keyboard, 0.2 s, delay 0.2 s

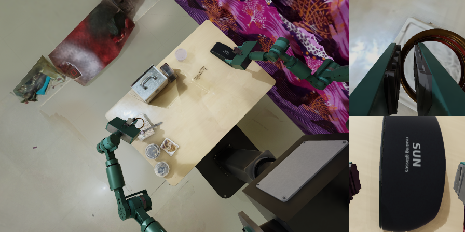R 335 1065 508, -36 83 43, 58 -17 80, 80. L -231 1085 118, 28 83 49, 86 0 -50, 11. Camera 1142, 0 99 13, 100 0 0

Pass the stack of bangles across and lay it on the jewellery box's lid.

R> x1 L> f1 x4
